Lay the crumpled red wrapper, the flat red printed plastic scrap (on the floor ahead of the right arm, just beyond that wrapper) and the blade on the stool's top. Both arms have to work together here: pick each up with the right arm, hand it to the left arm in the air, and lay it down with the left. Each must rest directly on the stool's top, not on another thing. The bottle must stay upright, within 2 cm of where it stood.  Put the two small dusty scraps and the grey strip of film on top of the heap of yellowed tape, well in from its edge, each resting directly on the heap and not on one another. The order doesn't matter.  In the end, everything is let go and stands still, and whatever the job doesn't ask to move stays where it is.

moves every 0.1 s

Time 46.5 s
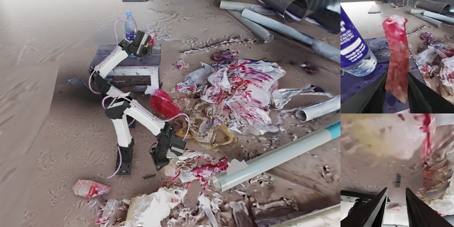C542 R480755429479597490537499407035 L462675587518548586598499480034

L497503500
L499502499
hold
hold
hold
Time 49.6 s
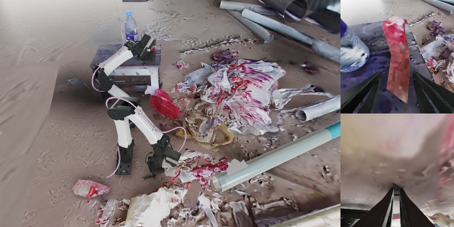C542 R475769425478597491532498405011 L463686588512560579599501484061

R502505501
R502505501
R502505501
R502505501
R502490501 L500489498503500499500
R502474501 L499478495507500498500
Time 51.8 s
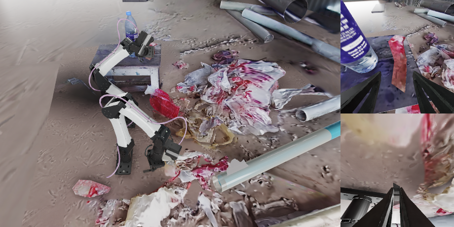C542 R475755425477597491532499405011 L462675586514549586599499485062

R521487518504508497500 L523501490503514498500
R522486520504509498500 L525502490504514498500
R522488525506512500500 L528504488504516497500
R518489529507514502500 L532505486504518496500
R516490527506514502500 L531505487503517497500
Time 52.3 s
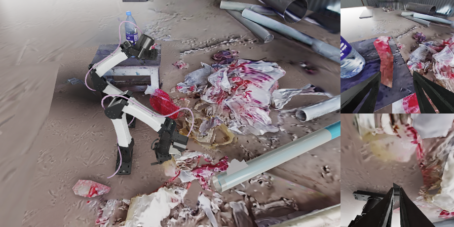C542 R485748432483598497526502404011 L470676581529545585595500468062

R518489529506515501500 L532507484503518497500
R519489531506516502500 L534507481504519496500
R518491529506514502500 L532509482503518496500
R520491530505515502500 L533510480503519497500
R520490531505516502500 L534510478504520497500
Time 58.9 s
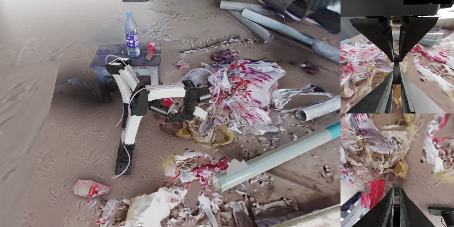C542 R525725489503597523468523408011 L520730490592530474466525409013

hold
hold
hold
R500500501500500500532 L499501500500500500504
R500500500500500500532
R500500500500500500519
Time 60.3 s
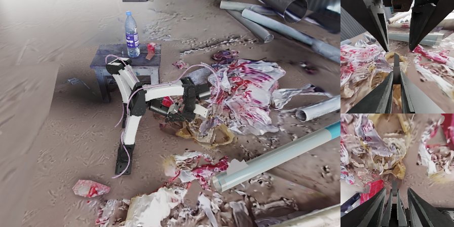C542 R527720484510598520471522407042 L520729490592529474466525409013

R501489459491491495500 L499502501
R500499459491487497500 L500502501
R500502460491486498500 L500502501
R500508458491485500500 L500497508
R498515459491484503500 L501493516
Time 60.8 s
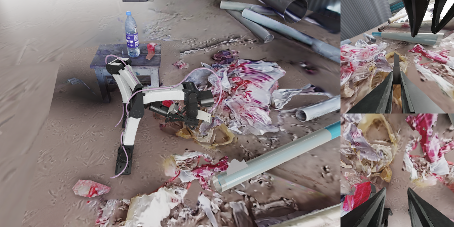C542 R529720468511599512482513402042 L520729491592530475467525409013

R497520462491483505500 L501489520
R497529463492483508500 L499488520
R497535464492482510500 L498491518501504502500
R496535466493483510500 L497494517502504503500
R496536467494483510540 L496495517502504503500
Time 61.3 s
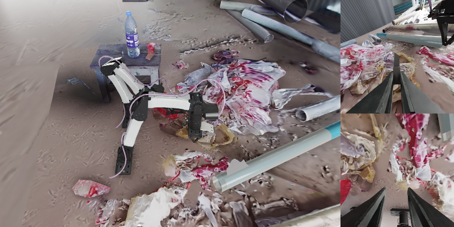C542 R529729454502600504499504400051 L521723502593527477470524408013

R496537468495483510540 L496493515501505503500
R498537469495483510530 L496492515501504503500
R497539469496483510510 L496490515501504503500
R496540469496483510505 L496488513501504502500
R495539469497483510500 L497484513500504501500
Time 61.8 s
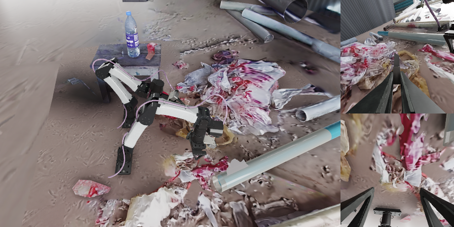C542 R529742442490599498517500401089 L519721510593530478470524408013

R494537467497483510500 L496482513500503500500
R494536465497482510500 L496481514
R492533465497483510500 L495481513499503500500
R493523476498487507500 L494479516499502500500
R493514488499491505500 L493477519
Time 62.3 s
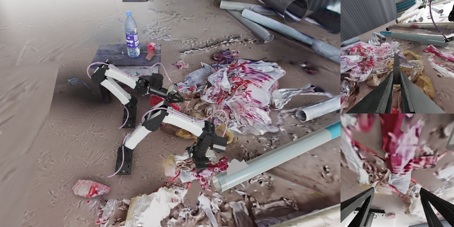C542 R529753430482598493532499405089 L518717518593530479472523407013

R494506496500494503500 L491475521499501500500
R493505499500497503500 L489475521499501501500
R493505500500498503500 L487476518499502501500
R493505501500498503500 L486478518499501501500
R494504501500499503500 L484479518499501502500
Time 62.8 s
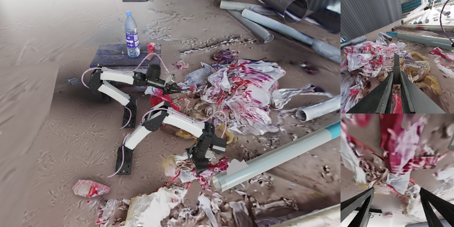C542 R528754429481598491536499407089 L514708531595528485479522405013

R496502500 L483479516498501502500
R498501500 L482478516498500502500
R498501500 L481478515498500501500
R498501501 L480479513498500502500
R498501500 L480479513498499502500
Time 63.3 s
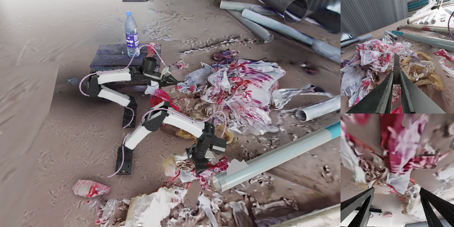C542 R528755429481598491537499407089 L508701541595529492486520403013

R498501500 L480480511498499502500
L479481511498499501500
L478482510498498501500
L478481508498498501500
L478480506497498501500
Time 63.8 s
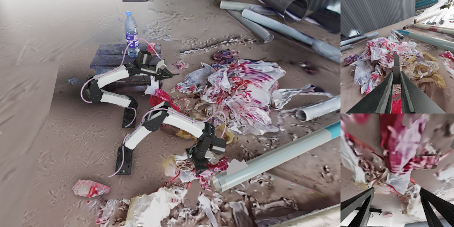C542 R527755429480598491537499407089 L501694550596529501496518402013

L478481506497498501500
L478482506497497502500
L479485505497497502500
L479485503497497502500
L479486502496496501500
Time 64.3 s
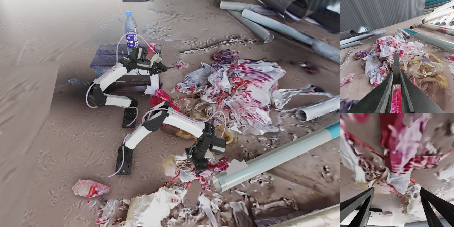C542 R527755429480598491537499407089 L493688557595530512507516402013

L479486502496496501500
L480486501496496501500
L480485501497495501500
L481486500496495501500
L482489501496495501500
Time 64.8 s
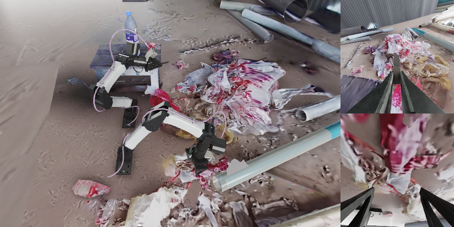C542 R527755429480598491537499407089 L485683562592531525521514403013

L482490501495495501500
L483492502495494501500
L484492501495494501500
L484492500495494501500
L484492501495494501500
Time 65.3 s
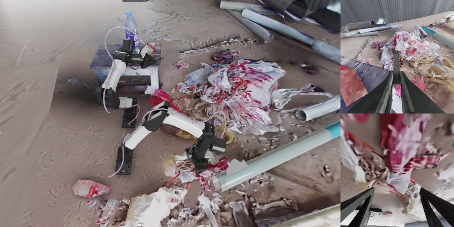C542 R527755429480598491537499407089 L477680567586534537536512407013

L484493502495493500500
L485494501494493500500
L485495501494493500500
L485494501495493500500
L484495502495493499500
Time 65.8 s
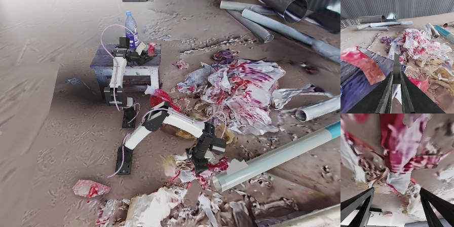C542 R527755429480598491537499407089 L468678572578538550551508414013

L484496501495493499500
L484497501495493499500
L485497500495493499500
L485498500495493499500
L485498501495493499500
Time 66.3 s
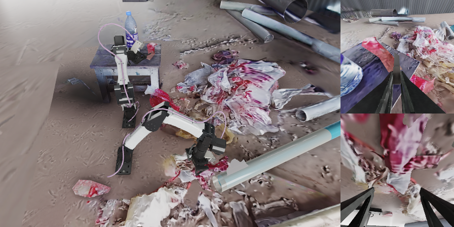C542 R527755429480598491537499407089 L459679577567542561565505424013

L484499501495493499500
L483499501495493498500
L484500499495493498500
L488500497496495498500
L493499495497497498500
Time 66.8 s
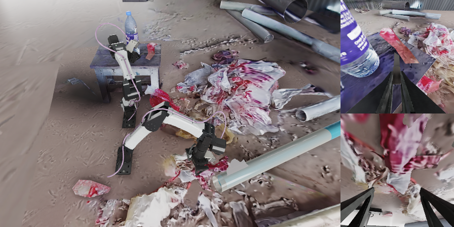C542 R527755429480598491537499407089 L449681581556547568576503436013

L499496493498500497500
L501496493499500497500
L501496494499500496500
L500496495499499496500
L500496495499499496500
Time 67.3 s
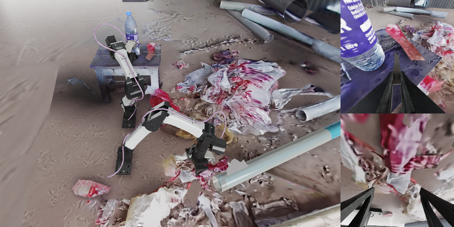C542 R527755429480598491537499407089 L445682581552549570580502440013

L500496496498500496500
L499496496498500496500
L502495495499501496500
L505495494500502496500
L509493493501503496500
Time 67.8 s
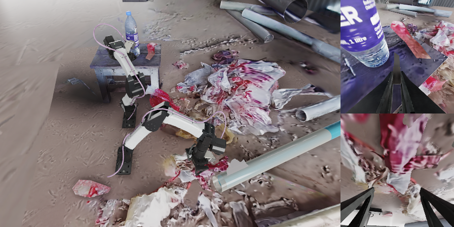C542 R527755429480598491537499407089 L442683582549551571582501442013

L509493493501503496500
L509493493501502496500
L509493493501502496500
L508493494501502497500
L506495495500502497500
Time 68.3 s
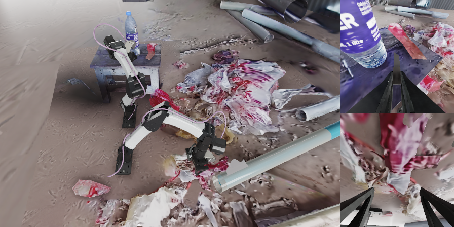C542 R527755429480598491537499407089 L444681581551549570581500441013

L503497497
hold
hold
L499501502
L499501502
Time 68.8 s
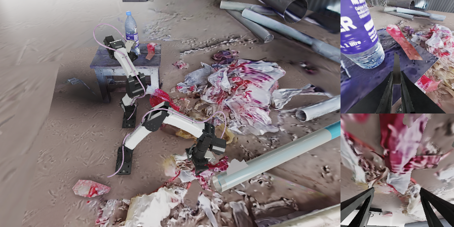C542 R527755429480598491537499407089 L445681580553548570580498440013

L499501502
hold
hold
hold
hold
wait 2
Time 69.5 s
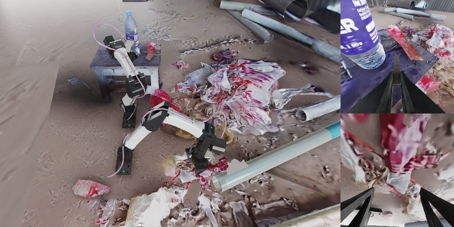C542 R527755429480598491537499407089 L445680580553548570580499440013

hold
hold
R497511498
R495522495
R494533494
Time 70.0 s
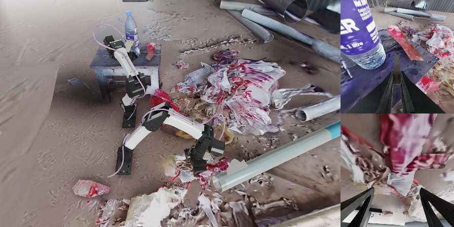C542 R525758429477597492537501407089 L445680580553548570580499441013

R498536493500500497500
R503530493499500496500
R507522494499500495500
R510515495499499495500
R508512495499499495500
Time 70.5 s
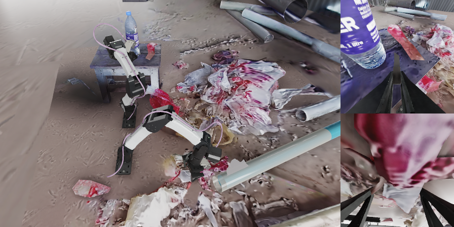C542 R522768428477597492536501407089 L444681580552548570581499441013

R505509495499500496500 L500505499497500502500
R505508496500500497500 L500509499494501505500
R505508496500500497500 L501513499491502507500
R505508496 L499514499490501508500
R505508496 L498513498493500506500
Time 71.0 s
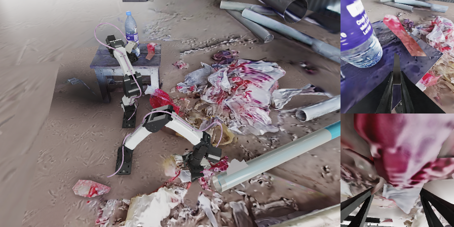C542 R523768428478597492536501407089 L445685581552557564579498438013

R505508496 L497511497496498504500
R505508496 L499508497498498502500
R505508496 L500506497
R505508496500499497467 L500502499501500501522
R505508496500500497467 L500499500502500501522
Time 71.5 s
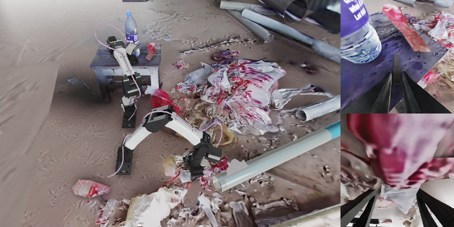C542 R523769427478597490536499407075 L444688580550560562579497439020

R503507498501500498482 L500499499502500501514
R503507500501500498492 L500498499
R502507500501500499492 L500498499
R501506500501500499492
R501506500
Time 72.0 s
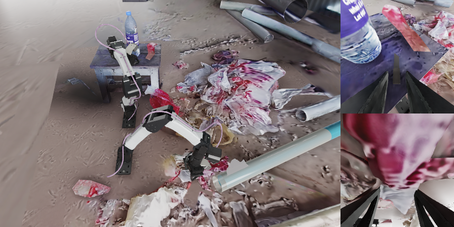C542 R523769427479597490536499407066 L445688580549560563579498439033

R501506500
R500499504501499499490 L501494500504500497500
R498492508 L501489500507500494500
R498483511501498499490 L502485500510501492500
R497476512 L504484500511503491500
R496470513 L506485500511504491500
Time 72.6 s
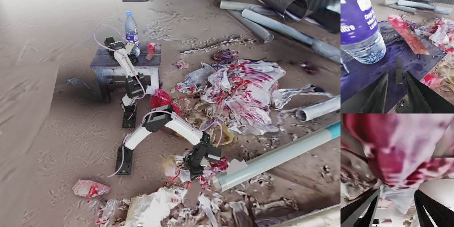C542 R523769427478597490536499407066 L443686580549554568581499442033

R497470512501498498490 L508488499508504493500
R498467510 L508489498508504493500
R499468509 L507488499508504493500
R498469509 L505489500507503493500
R499470509 L505489500506503494500
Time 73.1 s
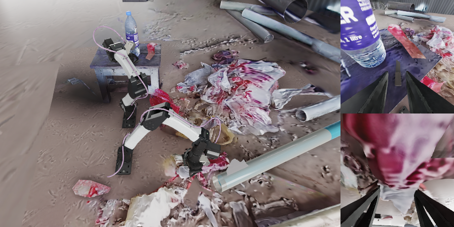C542 R521764430478597491538500408066 L444683580554544572580499441033

R501470508500499498490 L505490499506503494500
R502469507500499497490 L504491499506503495500
R503468507500499496490 L504491499506502495500
R504470507499499496490 L505492499505503495500
R504472506499499496490 L505493499504502495500
